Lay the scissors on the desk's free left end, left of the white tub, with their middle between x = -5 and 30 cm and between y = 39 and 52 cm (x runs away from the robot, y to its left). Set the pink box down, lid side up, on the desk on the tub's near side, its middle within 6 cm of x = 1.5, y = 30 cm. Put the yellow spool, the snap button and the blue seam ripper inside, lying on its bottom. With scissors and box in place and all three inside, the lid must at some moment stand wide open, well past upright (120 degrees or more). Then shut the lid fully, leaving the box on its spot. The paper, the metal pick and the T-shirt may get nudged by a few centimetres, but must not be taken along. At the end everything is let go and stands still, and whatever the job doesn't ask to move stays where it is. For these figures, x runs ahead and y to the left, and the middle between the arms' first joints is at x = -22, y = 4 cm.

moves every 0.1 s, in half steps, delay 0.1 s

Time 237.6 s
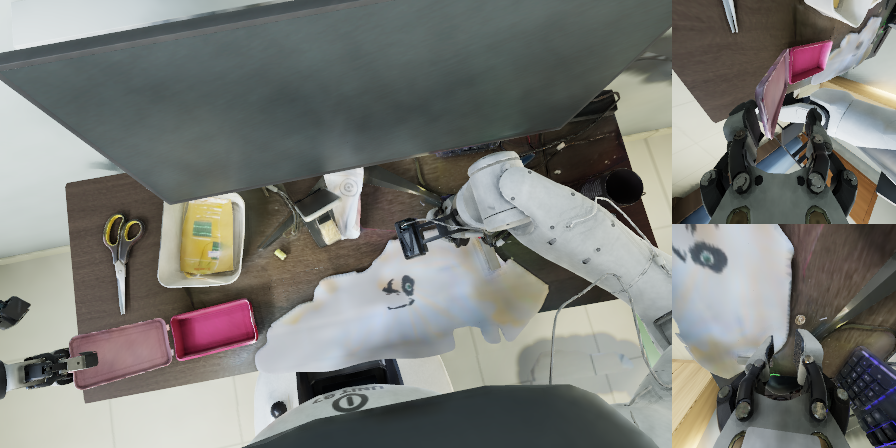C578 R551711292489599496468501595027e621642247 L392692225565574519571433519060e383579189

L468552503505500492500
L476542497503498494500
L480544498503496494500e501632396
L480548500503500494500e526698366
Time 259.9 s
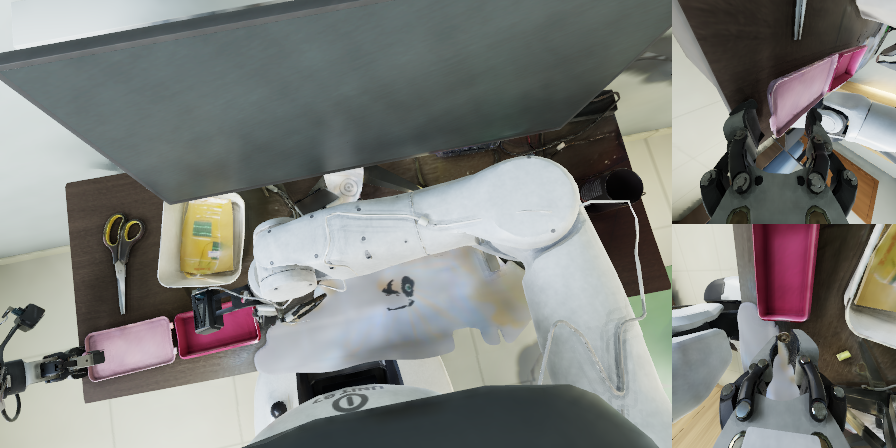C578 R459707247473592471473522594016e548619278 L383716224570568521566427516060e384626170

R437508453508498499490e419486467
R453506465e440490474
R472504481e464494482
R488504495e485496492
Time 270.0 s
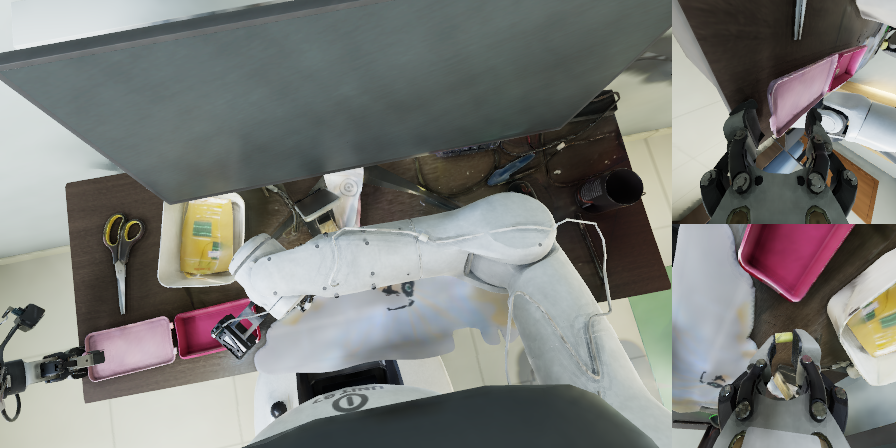C578 R466708258485599492425494565021e553638273 L383716224570568521566427516060e384626170

R447496408468530499490e439448502
R444496424472536497490e438444499
R443500446478540496490e436442493
R445504470486542497490e441442490
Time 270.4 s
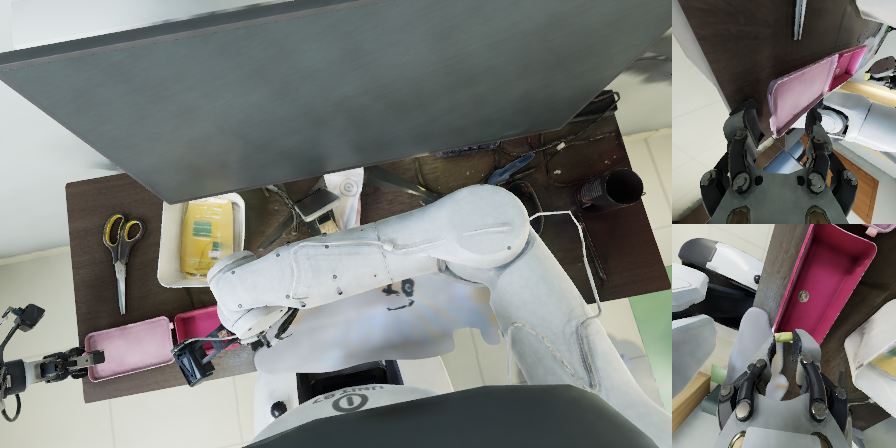C578 R454707237480593470447515583021e540627273 L383716224570568521566427516060e384626170

R450508495494542497490e449448487
R459510512500536496490e457456485
R468510519502528498490e465466486
R480506516504516498490e479478492
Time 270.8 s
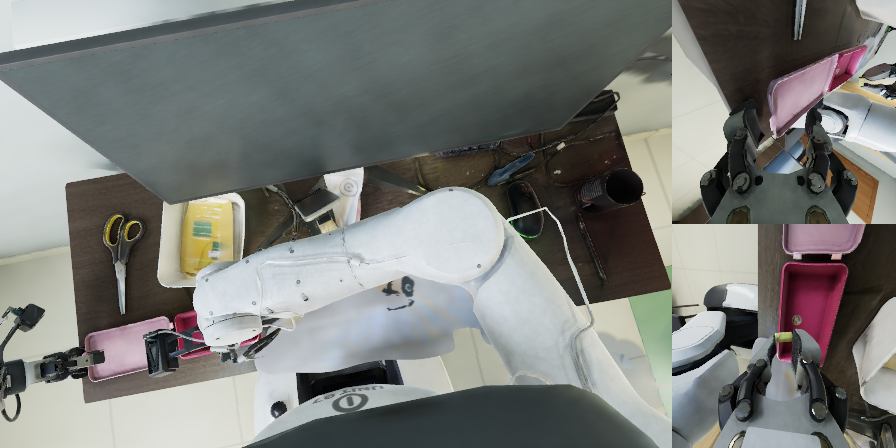C578 R445708237473593473471519594021e532619271 L383716224570568521566427516060e384626170

R495506512504506498490e490492495
R498504502
hold
hold
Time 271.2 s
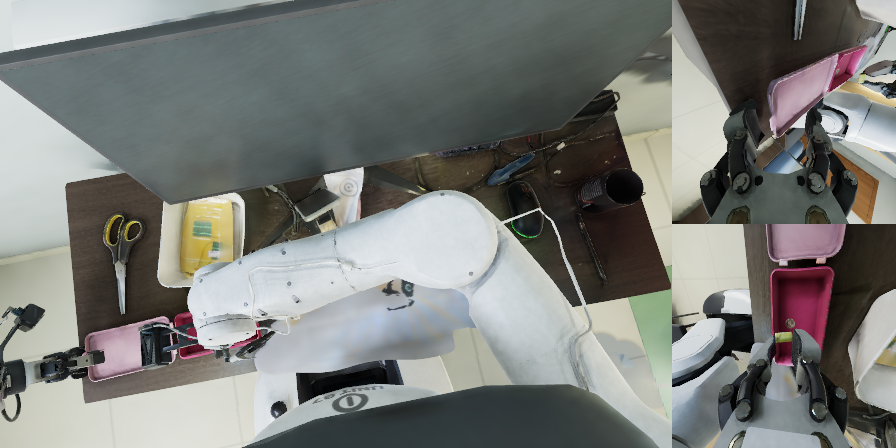C578 R444708238473593475474518595021e529618270 L383716224570568521566427516060e384626170

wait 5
R490516499e491512491
R471552493e471538471
R457576485e455558451
R464566482e461550454
R483532490e480524476
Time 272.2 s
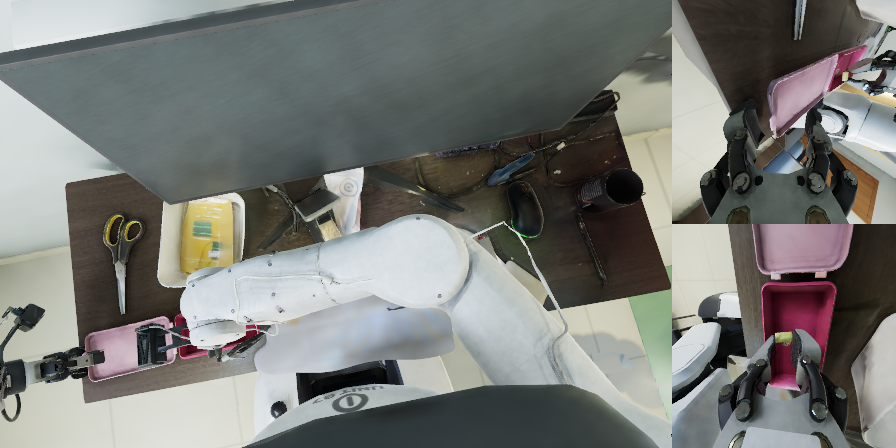C578 R438718237473593475474517595021e525624265 L383716224570568521566427516060e384626170

R496508498
hold
hold
hold
R500500500500500500514
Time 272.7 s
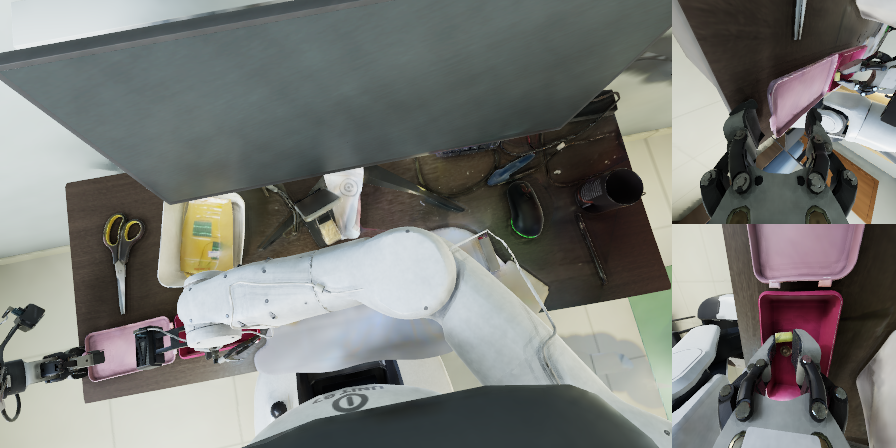C578 R437720236473593475474518595021e522626262 L383716224570568521566427516060e384626170

R500498500500500500509
R500498500500500500506
Re506510501
Re506510501
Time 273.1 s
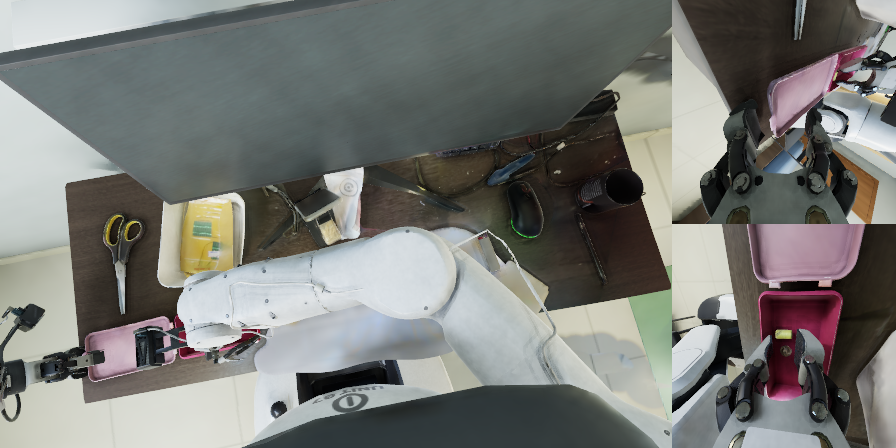C578 R437720236474593476473517595030e523626262 L383716224570568521566427516060e384626170

hold
hold
hold
hold
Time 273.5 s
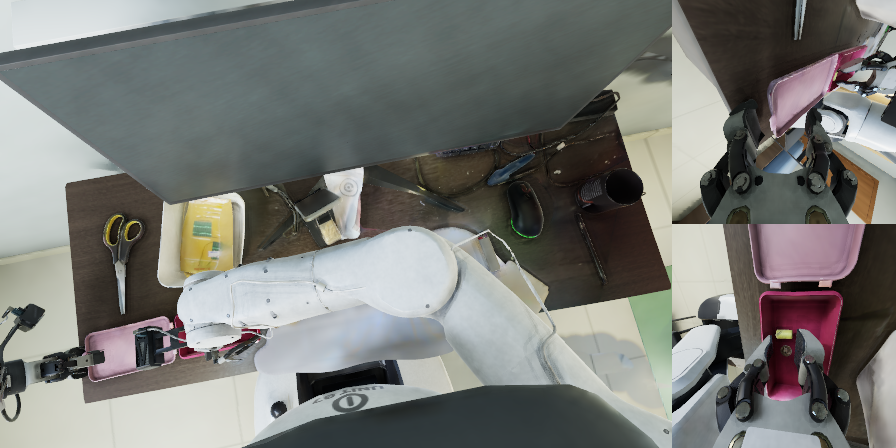C578 R436720236473593475474518595030e523626263 L383716224570568521566427516060e384626170

R500496502502496502500e504496504
R502486504503488508500e507478513
R509470509506478515500e509450525
R526462517508470515500e515424532
R546456517507466513500e519406532
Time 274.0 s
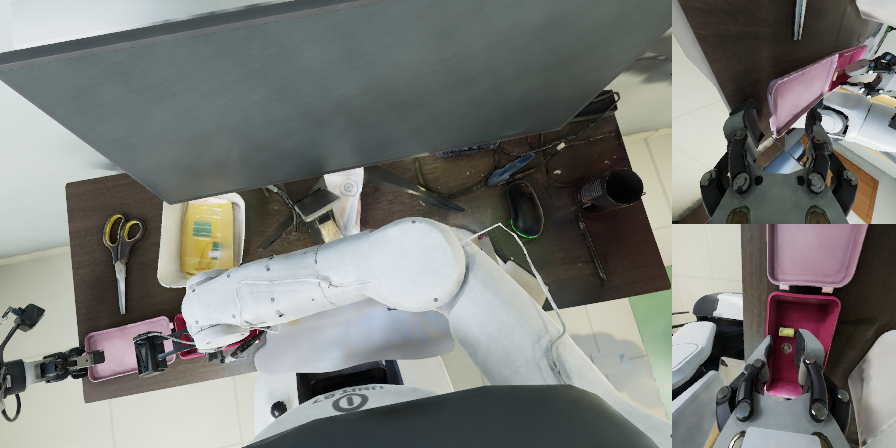C578 R437716236469591473462514592030e525620265 L383716224570568521566427516060e384626170

R569456515505464511500e525392529
R589456515501468506500e528384521
R605456513498474500500e531382509
R607456515494480497500e530388499
